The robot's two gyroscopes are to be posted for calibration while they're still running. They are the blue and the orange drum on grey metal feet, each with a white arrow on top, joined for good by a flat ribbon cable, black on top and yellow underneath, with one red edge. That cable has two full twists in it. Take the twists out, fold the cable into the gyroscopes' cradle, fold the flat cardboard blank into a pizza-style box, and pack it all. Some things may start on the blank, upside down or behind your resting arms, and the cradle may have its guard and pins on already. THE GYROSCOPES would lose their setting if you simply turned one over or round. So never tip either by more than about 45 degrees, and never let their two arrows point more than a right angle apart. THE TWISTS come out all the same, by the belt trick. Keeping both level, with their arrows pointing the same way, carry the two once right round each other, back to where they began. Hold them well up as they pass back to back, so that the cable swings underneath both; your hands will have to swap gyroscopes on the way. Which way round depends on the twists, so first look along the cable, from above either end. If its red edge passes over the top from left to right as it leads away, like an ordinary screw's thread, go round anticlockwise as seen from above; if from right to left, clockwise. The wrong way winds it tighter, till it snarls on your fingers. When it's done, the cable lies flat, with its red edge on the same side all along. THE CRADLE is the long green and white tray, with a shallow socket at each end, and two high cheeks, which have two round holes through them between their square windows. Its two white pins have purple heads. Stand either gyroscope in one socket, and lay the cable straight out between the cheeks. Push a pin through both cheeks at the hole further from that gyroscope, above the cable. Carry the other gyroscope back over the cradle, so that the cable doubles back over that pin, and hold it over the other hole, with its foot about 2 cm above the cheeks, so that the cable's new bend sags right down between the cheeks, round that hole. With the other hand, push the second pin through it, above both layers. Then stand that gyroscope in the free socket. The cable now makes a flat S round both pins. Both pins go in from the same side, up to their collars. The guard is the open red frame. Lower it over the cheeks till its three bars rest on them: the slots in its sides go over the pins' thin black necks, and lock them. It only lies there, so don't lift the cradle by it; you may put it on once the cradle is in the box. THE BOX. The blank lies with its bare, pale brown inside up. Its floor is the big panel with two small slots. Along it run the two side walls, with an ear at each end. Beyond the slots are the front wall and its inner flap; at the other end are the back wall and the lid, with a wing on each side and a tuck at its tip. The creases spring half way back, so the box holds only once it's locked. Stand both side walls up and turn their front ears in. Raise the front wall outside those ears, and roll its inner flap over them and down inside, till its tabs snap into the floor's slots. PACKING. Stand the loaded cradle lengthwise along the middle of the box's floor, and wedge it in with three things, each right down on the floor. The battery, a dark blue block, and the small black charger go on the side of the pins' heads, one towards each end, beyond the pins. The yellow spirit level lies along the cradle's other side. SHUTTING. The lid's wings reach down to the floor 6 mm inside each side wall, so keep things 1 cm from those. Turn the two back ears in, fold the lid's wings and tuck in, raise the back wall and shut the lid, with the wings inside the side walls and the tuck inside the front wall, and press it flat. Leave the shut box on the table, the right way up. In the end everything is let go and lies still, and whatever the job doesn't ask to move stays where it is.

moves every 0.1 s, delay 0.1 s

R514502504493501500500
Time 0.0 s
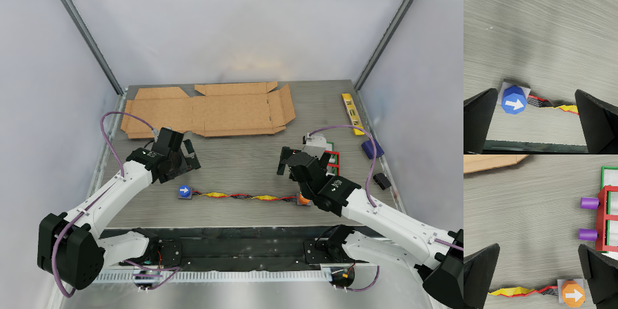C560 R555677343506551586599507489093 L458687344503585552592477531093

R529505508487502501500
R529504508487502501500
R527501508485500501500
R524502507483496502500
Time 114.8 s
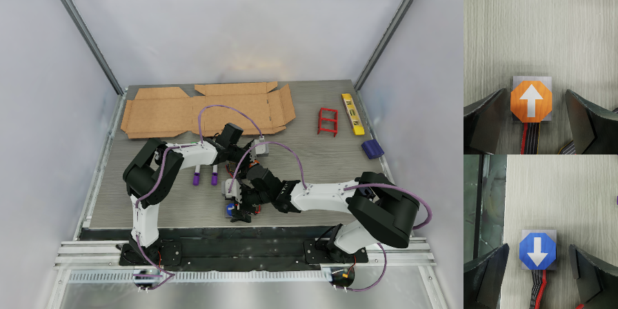C560 R499703312419558495497504600070 L526705353581559500501498400069

R511481509503503500500 L489473501
R519463510503503500500 L479454499501497500500
R529459516504503501500 L467451493501493500500
R533460523505502504500 L461448489503490499500
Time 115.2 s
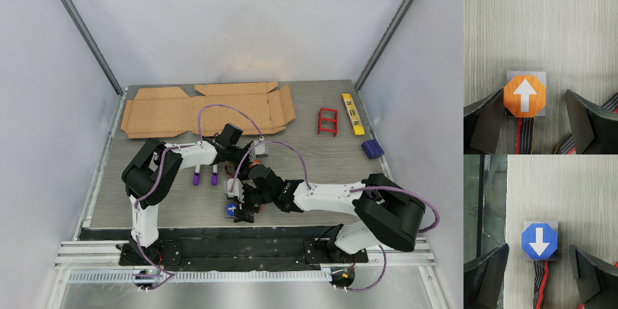C560 R504699312420560497500505600070 L523702350580561498502495400069

R534472524503500504500 L455459486503487500500
R537484522502498503500 L453473485501485502500
R537486519502496503500 L451482486500483504500
R539485525503499503500 L452484482500483504500
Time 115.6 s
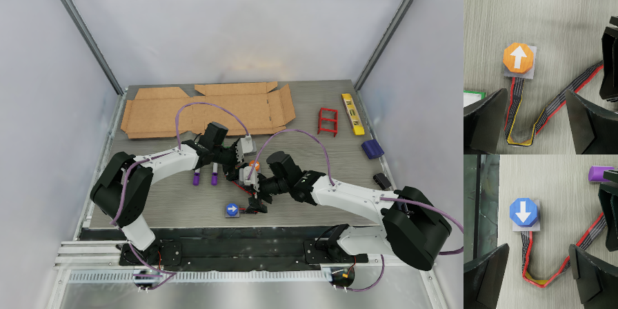C560 R515694320418558499502505600070 L510694345579560507512495401069

R525484515504497504500 L465484491502486503500
R523482513504495505500 L465484493503485502500
R525480515505495506500 L461486493502483503500
R531478520505495506500 L453488487501482504500
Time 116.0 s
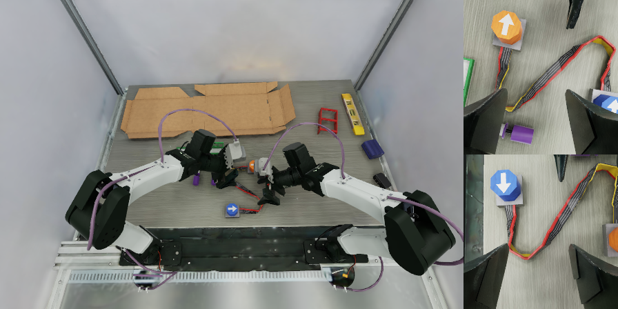C560 R525693325417556499502506600070 L501692338577562513521494402069

R532480528504496506500 L457485480502482504500
R527484527503494505500 L464486474502483503500
R520490520501494504500 L471492475501485503500
R510492521501494503500 L483497471500488504500
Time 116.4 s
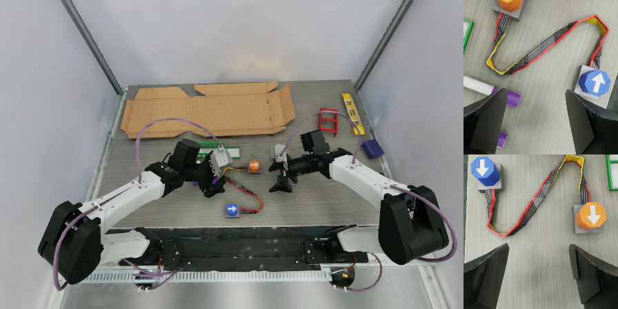C560 R535690336416554501504504600070 L491688330574563523533496406069

R500491525502495504500 L493499468500490503500
R495491531502496504500 L497501465500491503500
R490493536502498504500 L499500467501489503500
R487493535502499504500 L500498475501486502500
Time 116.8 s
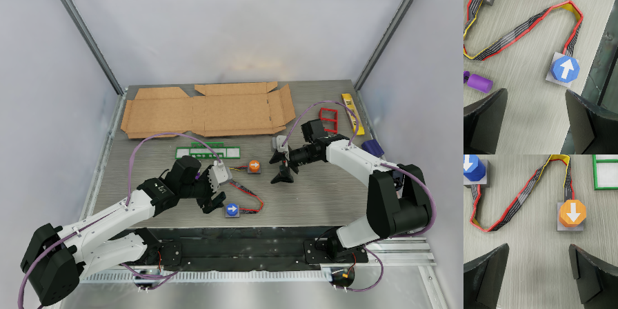C560 R534690344415553498500504600070 L492689316573565523533496406069

R485493533502499504500 L501499481502485502500
R489492523503499504500 L496500494502485502500
R486492516502500507508 L496499502502482502500
R482493509502499509508 L497498506502480502500
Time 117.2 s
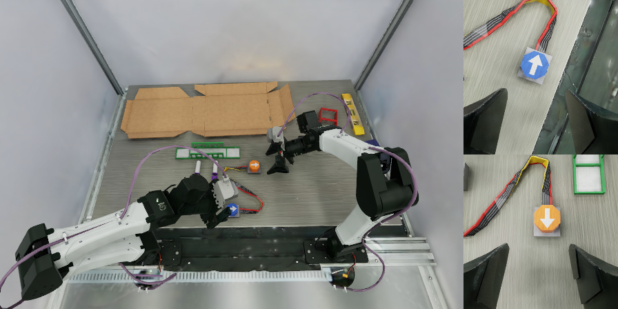C560 R532691352414552498500503600072 L495690308570567525538495407069

R479494507501499510506 L499497505502480502500
R482496504500499509500 L499496505503483501500
R488497501499500506500 L500494511503479501506
R494496500499500505500 L502492514503476501506
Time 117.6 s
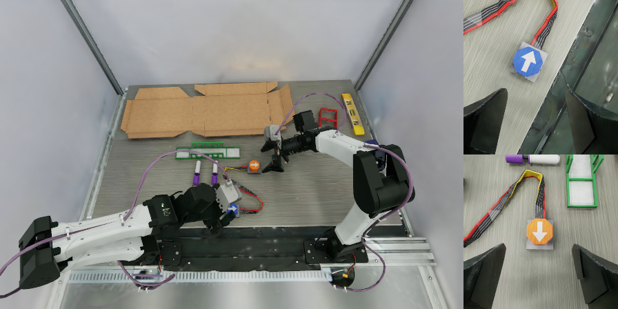C560 R527691355411546499499501600078 L495692305564570531547496412071

R496495499499500503500 L504491515503475501505
R497496498499500503500 L506486517504474500500
R497497497 L508481519506473498500
R497497497 L508481519506473498500
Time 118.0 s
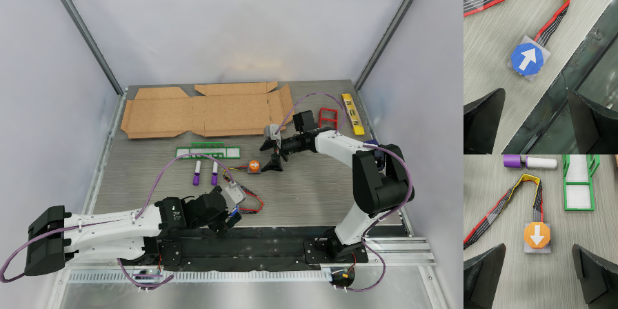C560 R527691355411545500500500600078 L497695305554575539560498420075

R498496497 L504482518506479497500
R498496497 L500482517506483496500
R498496497 L498481517506488496500
R498496497 L499481515506491496500
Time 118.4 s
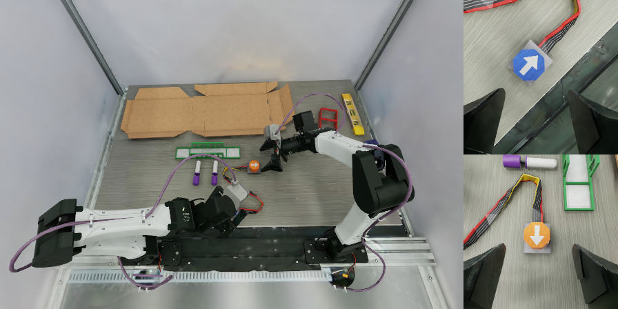C560 R527691355411545500500501600078 L498695306548576545569499428075

R498496497 L501480514506492496500
R498496497 L501480514506493496500
R498496497 L502480514506493496500
R498497497 L502481514506494496500
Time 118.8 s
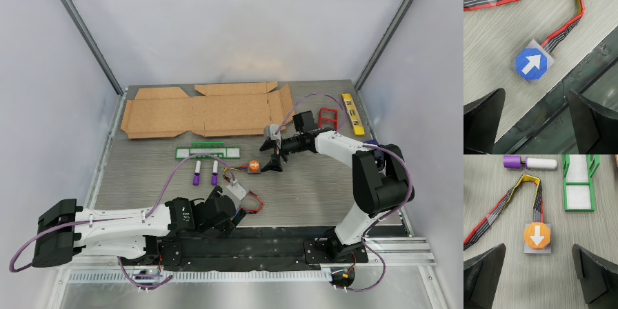C560 R527691355410544499500501600078 L497695306547576545570499429075

R498497498 L502480514507494496500
R499497499 L502481514507494496500
R499497499 L502481514507494496500
R499497499 L502481513506494496500
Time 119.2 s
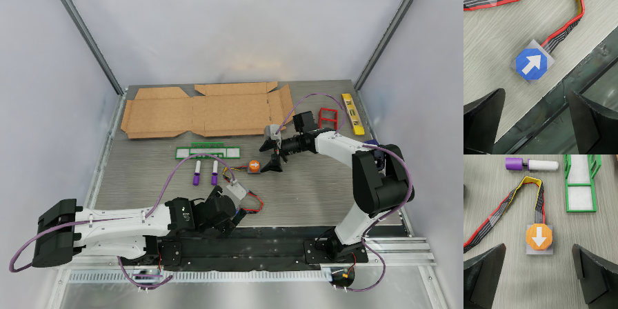C560 R526691354410543499500502600078 L497695306547576545570499429075

R499497499 L502481513506494496500
R499498499 L502481513506494496500
R499497499 L502481513506494496500
R499498500 L502481513506494496500
R500497500 L502482512506494496500
R500497500 L500487510505496497500
R500497500 L498492506503497498500
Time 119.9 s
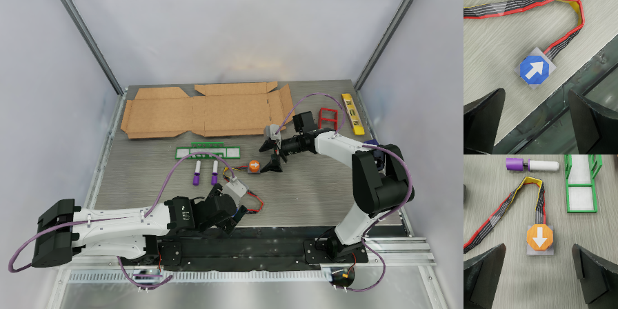C560 R526691354410543499500502600078 L498691308547573550573500432075

R500497500 L498496504
R500497500 L498497503
R500497500 L498497503
R500497500 L498497503
R500497500 L498497503
R500497500 L498497503
R492506500500500500493 L504506507501500499496
R486513500500500500493 L509513511
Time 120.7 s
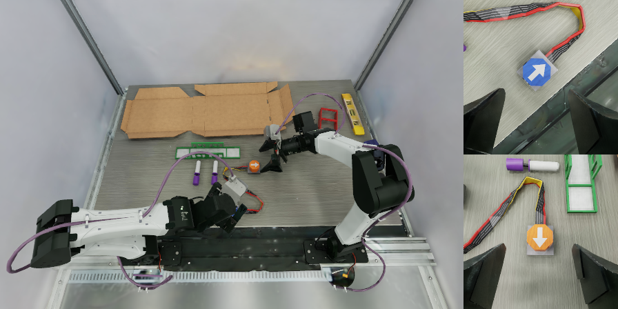C560 R526691354410543499499502600077 L498691309547572551573500432075

R482519501500501500495 L513519513501502500500
R484521503 L512522511501503501500
R491524507500503498500 L509522506500505500500
R497525509500504497500 L506521501500505499500
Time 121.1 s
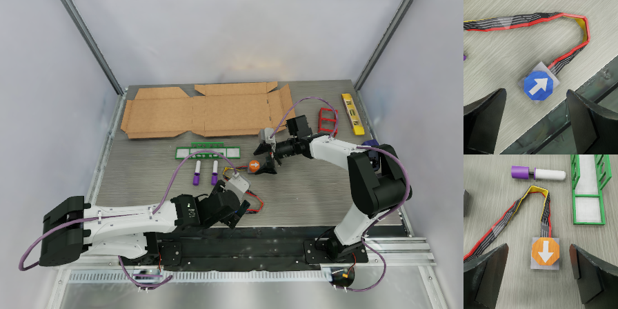C560 R520693352409541496497502600072 L502694313547571553574501433072

R500525509500504497500 L503522499499504500500
R501525508500503497500 L502522498499504501500
R501524507500503496500 L501521498499504501500
R501524507499503496500 L500521498499504501500
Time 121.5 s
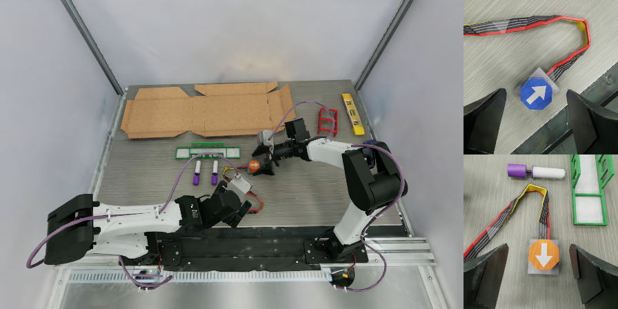C560 R520696353408540497498501600072 L503697313548570553574500433072

R501523505499503496500 L499521497499504501500
R502522506499503496500 L499519498498503501500
R503520505499503496500 L499516497498503501500
R503517505499503496500 L499513497498503501500
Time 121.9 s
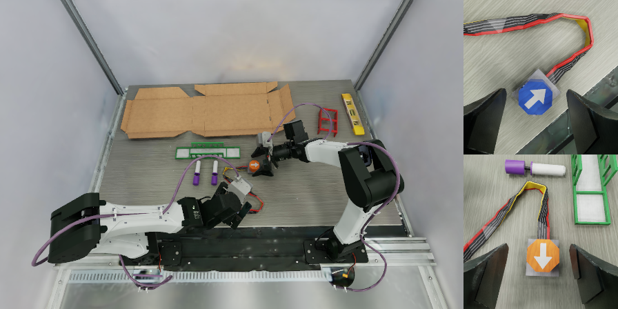C560 R519699353408540497497501600072 L503700314548570553574500432072

R503516505499503496500 L498512497499503501500
R503516504499503496500 L497512496498503502500
R503516504499503496500 L497513496498503502500
R503516504498503496500 L496513496498503502500
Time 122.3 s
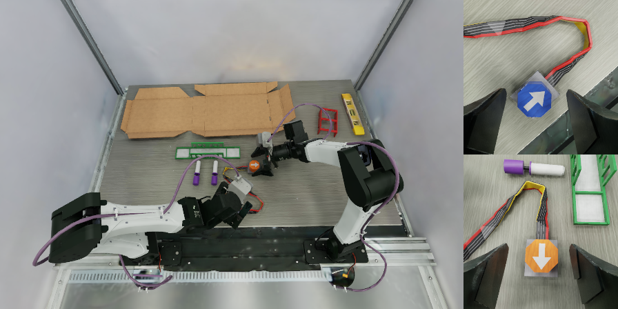C560 R519699353408540498498500600072 L504700314549570553574500432072

R503515504498503495500 L496513496498503502500
R503515504498503495500 L496513496498503502500
R503515504499503495500 L496513496498503502500
R503515504499503496500 L496513496498503502500
R503515504499503496500 L497512496498503502500
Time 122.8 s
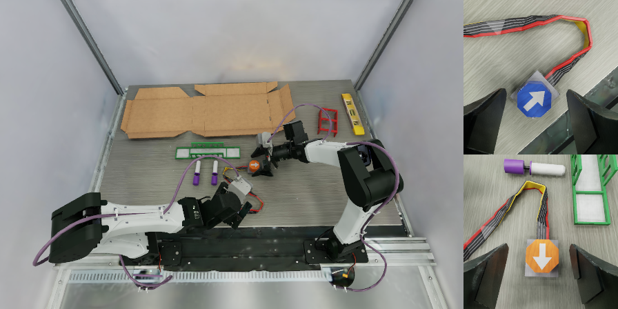C560 R519699353408540498497500600072 L503701313548570552573500432072

R503515504498503496500 L499507498499503501500
R503515504498503496500 L501502499
R504515504498503496500
R504515505499503496500
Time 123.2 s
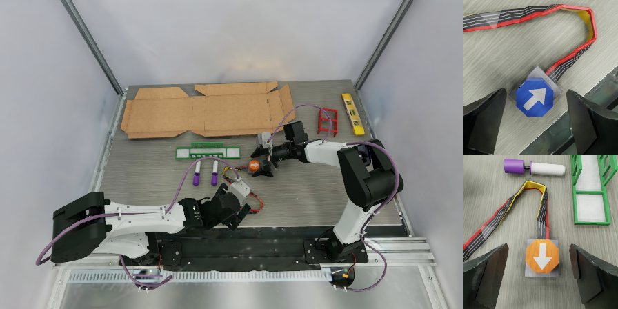C560 R519699353408540498498500600072 L503703313549571550572500430072

R504515505499503496500
R503515504499503496500
R503515504498503495500
R504515504498503495500
R504515504498503495500
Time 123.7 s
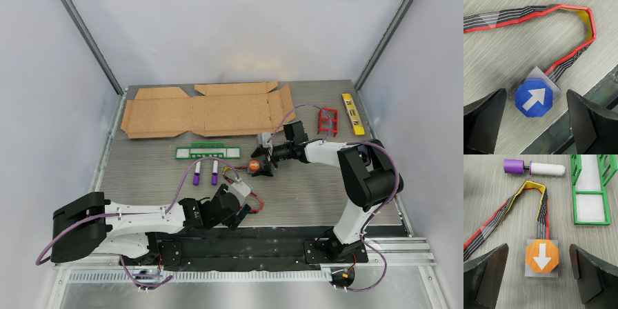C560 R519699353408540498498500600072 L503703313549571550571500430072

R504515504498503495500
R504515504498503495500
R504515504498503495500
R504515504498503495500
R503513504498502496500
R502508503499502497500
R501503503
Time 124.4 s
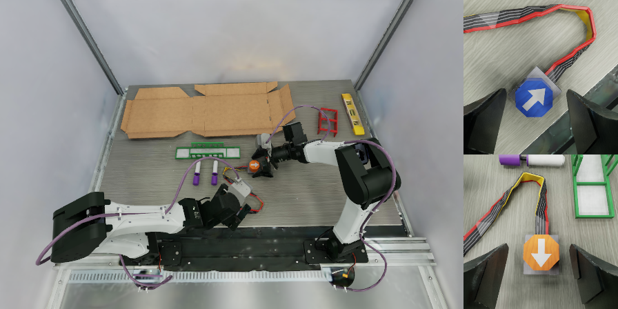C560 R520703354410543498500503600072 L503703313549571550571500430072

R500499503
R499498502
R499498502
R499498502
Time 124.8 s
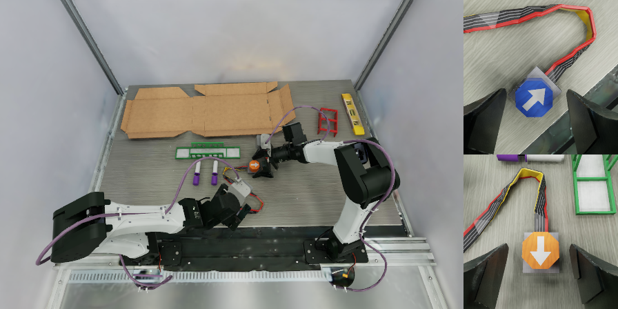C560 R520703354410544499500503600072 L503703313549571550571500430072

R499497502
R499498502
R499498502
R499497502
R499497502
R499497502
R499498502
R499498502
R499498502
R499498502
R499498502
R499498502
R499498502
R499498502
R499498502
R499498502
R499498502
R499498502
R499498502
R499498502
R500498502
R500498501
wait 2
R500499501501500501460 L500500500500500500460
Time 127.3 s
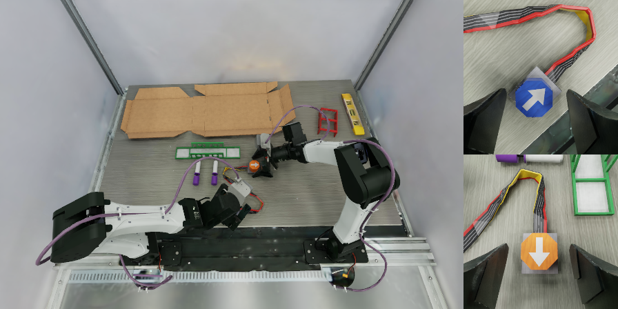C560 R520703354410544499500502600072 L503703313549571550571500430072

R500499500501500501460 L500500500500499500460
R500499500500500500460 L500500500500500500460
R500500499500500500463 L500500500500500501463
R500500499500500500463 L500500500500500501463
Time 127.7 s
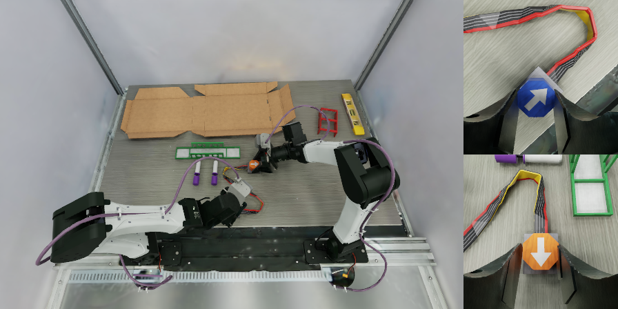C560 R520703354410543500501502600038 L503703313549571550571500430038

R500500499500500500463 L500500500500500500463
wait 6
R504483498 L497480503
R507466497 L494459506
R512451495 L490441510
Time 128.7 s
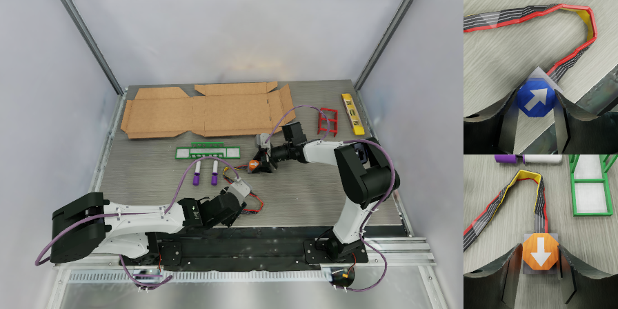C560 R520702354411545499501504600038 L500702313547573549572501430038

R514437497501498502490 L493426513502501498490
R519433498503498503490 L486426513502502497490
R525438497502498503490 L474435510
R531446489500497503490 L460447508500503502490
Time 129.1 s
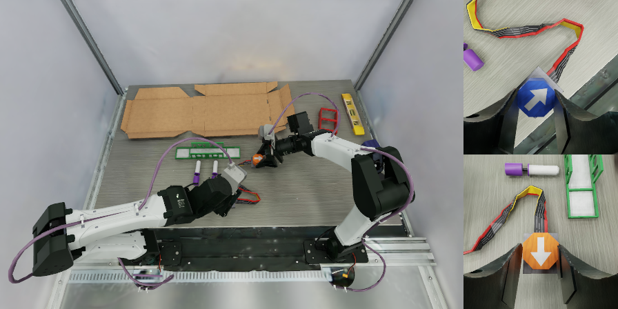C560 R526685355412547502503502600038 L494680318549570551573498432038

R533449484499496504490 L454453508500503503490
R533454480499495505490 L456462510500504502490
R531457479499495506490 L459469511500505501490
R526462479500494507490 L467476510500506500490
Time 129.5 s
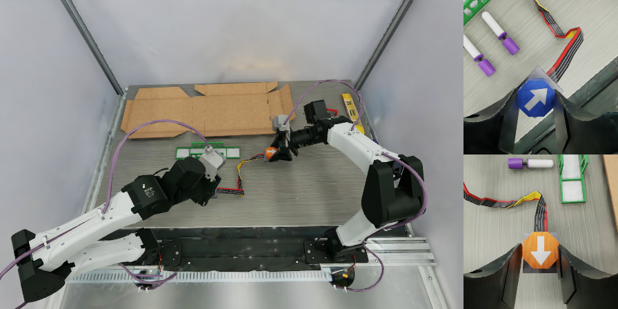C560 R538676353414550502504503600038 L478671323545572552576500435038

R525466477500494508490 L471479513501507500490
R527468476500495509490 L475479517502508498490
R525470477501496509490 L479478520503509497490
R525471479501496510490 L482478525504509496490
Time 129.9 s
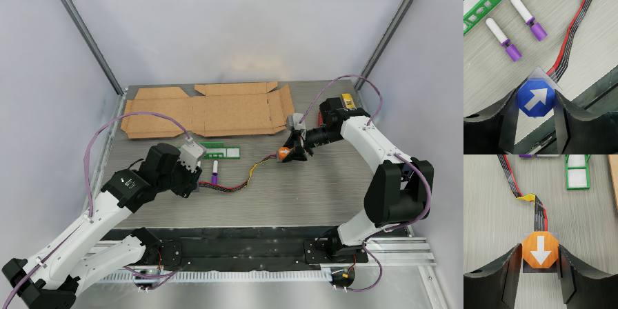C560 R547673349414551500502504600038 L466671327542575551577499437038

R523473480501496510490 L485479529504511496490
R521474483501497510490 L488481531504511496490
R515480493500498510490 L490483536504510497490
R509484502498498510490 L493483539505510496490
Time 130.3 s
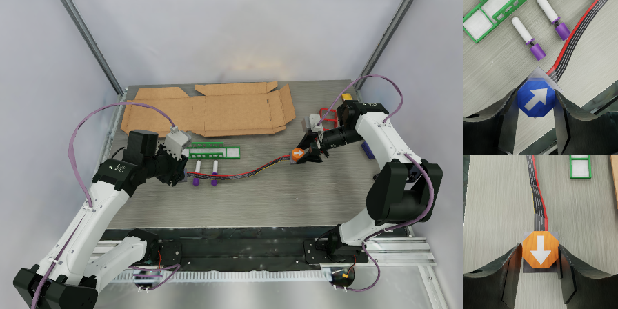C560 R556669346414551499500501600038 L457670336543576550577498436038

R504486508498499510490 L497482538506510496490
R501488517498500509490 L498483543507509496490
R498489522498501509490 L501483548508508496490
R496489526498502509490 L503482550508507496490
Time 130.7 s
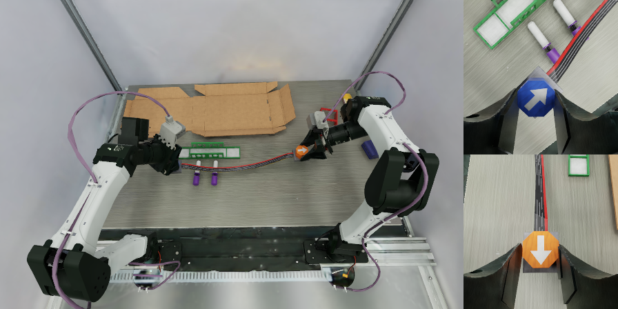C560 R558670352413550497497501600038 L453672345544577546575496434038

R495490529498502509490 L503482555509506496490
R493490529498502509490 L504482555509506496490
R492489530498503509490 L504482553509505496490
R491489520497503509490 L505482542509505496490
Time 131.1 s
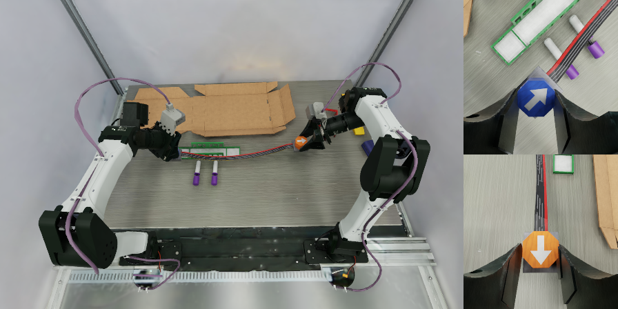C560 R559671362414550498497499600038 L452673358545577545574496433038

R490488516496503509490 L506483536508504496490
R490487513496502509490 L506482533508504496490
R491487515496502509490 L506482534508504496490
R492488512496503509490 L505483532508504496490
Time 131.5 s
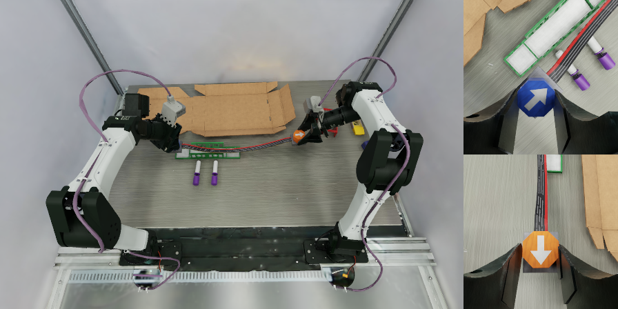C560 R558672369414551498497497600038 L451673366546576546573497432038

R492488507495503509490 L505483528507504496490
R492487504495503509490 L505482525507503496490
R491486506496502509490 L506482524507503496490
R492487506496502509490 L506483523507503496490
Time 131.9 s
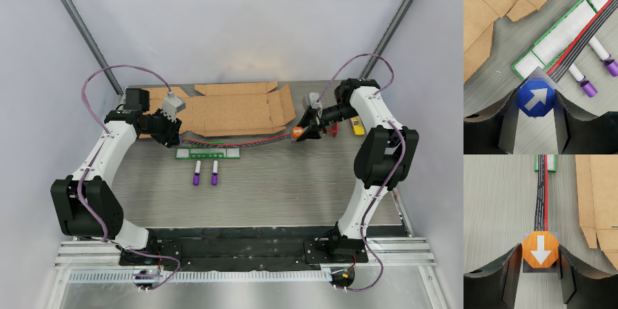C560 R558672372414551499497497600038 L451673370546576546573497432038

R492488505495502509490 L506483523507503496490
R492488502494502509490 L506483522507503496490
R492487499494502509490 L506482519507503497490
R492486497495502509490 L506482517507503497490
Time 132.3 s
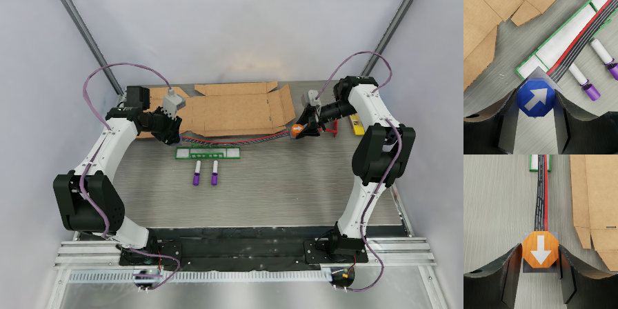C560 R558673374414551499497498600038 L451674372546576546573497432038

R492486495495502509490 L506482515507503497490
R493486495495502509490 L506482515506503497490
R493486495495502509490 L506483514506503497490
R493486495495502509490 L506483514506503497490
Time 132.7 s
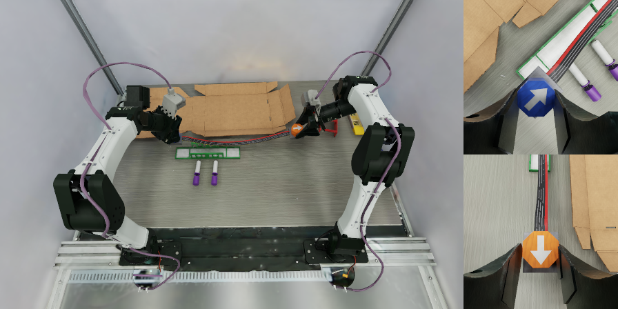C560 R558673374414551499497498600038 L451673372546575546573497432038

R493486495495502509490 L506484513506503497490
R493486495495502509490 L506484513506503497490
R493487496496502509490 L506484512506503497490
R494490497497502507490 L506484513506503497490
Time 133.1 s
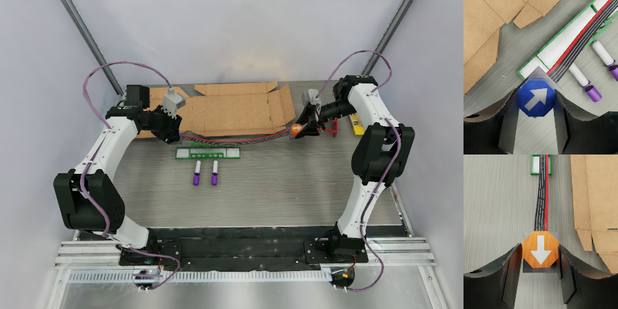C560 R556671373412547498498500600038 L451673373546575547573497432038

R496493499498501506490 L506484513506503496490
R497495500499501504490 L506484512506503496490
R498496500499501504490 L506484512506503496490
R497496500499501503490 L506484512506503497490
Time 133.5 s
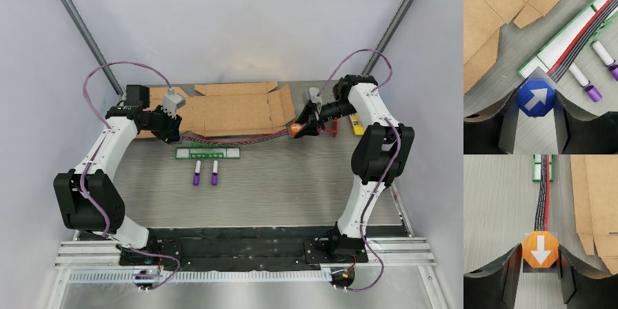C560 R556670373411546498498501600038 L450673373546575547573497432038

R498496500499501503490 L507484512506503497490
R498496500499501503490 L507484512506503497490
R498496500499501503490 L507484512506503497490
R498496500499501503490 L507484512506503497490
R498496500499501503490 L507484512506503497490
R498496500499501503490 L507485512505503497490
R498496500499501503490 L506489509504503497490
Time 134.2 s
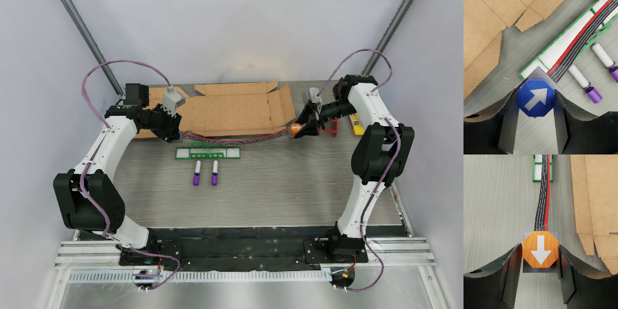C560 R556670373411546498498501600038 L451671374548573548572498431038

R498497500 L504495505502502498490
R499498500 L503499502
L502500501
L502500501
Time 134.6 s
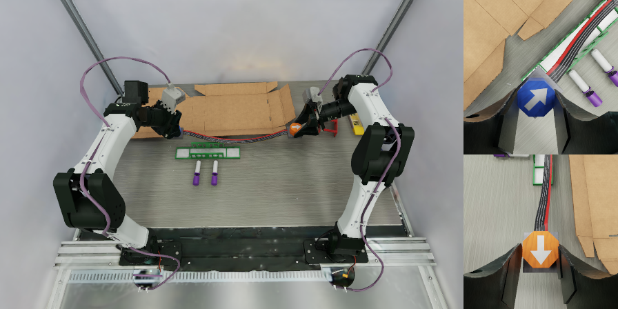C560 R555669373410544498498502600038 L452669375549572549572498430038

L502499501
L502499501
R500514500 L502512500503501501490
R500529500500502500490 L501525499505502503490
R501543500 L501539497507501506490
R503550500 L500545493508500509490
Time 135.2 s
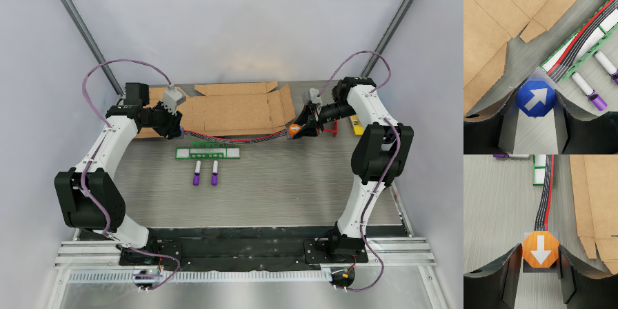C560 R555675372409542497499506600038 L452676376549572549571500429038

R504543505504501499490 L500537496511499511490
R504539507505501499490 L499524502515499511490
R505536506504501499490 L496514507516498511490
R505527504504501499490 L495506508513497509490
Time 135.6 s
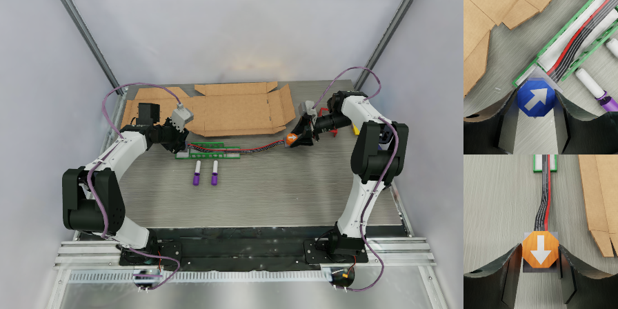C560 R555686372409542498500505600038 L453689373545573552569509428038

R505522503503501499490 L495505506512497508490
R505519502503501499490 L496505504510497507490
R505520502 L496508500509497507490
R505520500 L496508498507497507490
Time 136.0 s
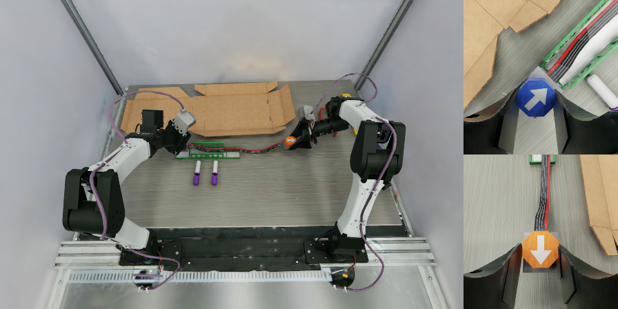C560 R555690373410543499500502600038 L453692375541571558569517430038

R505520500 L497507498507498506490
R505519499 L497506498506498506490
R504518499 L498506497506498505490
R504518498 L497506497505498505490
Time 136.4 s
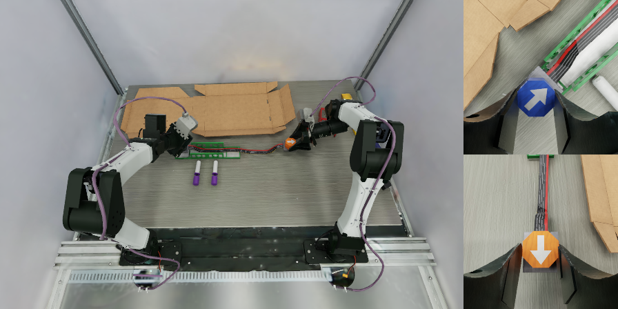C560 R556694373410543500501502600038 L453694375539570560569522431038

R503515498 L497505497505498505490
R503513497 L498503496503498504490
R502512497 L499502495502498503490
R502511496 L499502495502498503490
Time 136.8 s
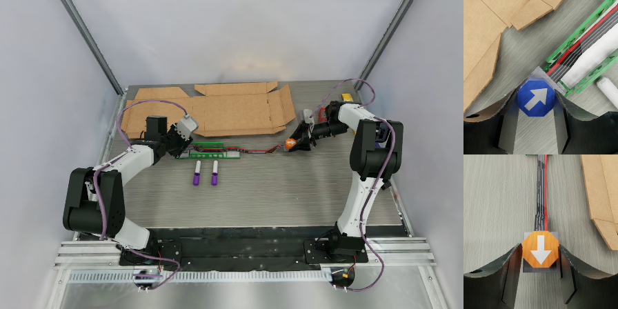C560 R556695373410543500501502600038 L453695376537569562569525432038

R502510496 L498502495502498503490
R502510496 L498502494501498503490
R502510496 L498502494501498502490
R502510497 L498502494501498502490
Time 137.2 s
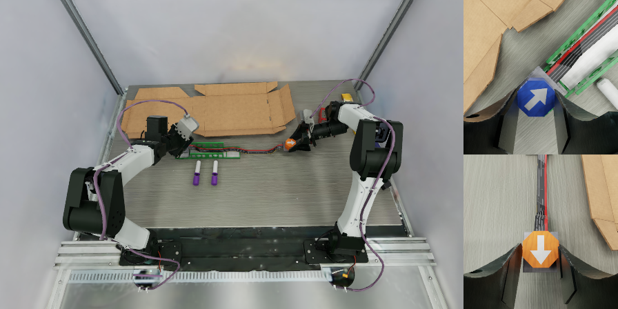C560 R556695373409543500501502600038 L453695376537569563569525432038

R502510497 L498502494501498502490
R502508497 L498502494501498502490
R502506498 L498502494501498502490
R502506498 L498502494
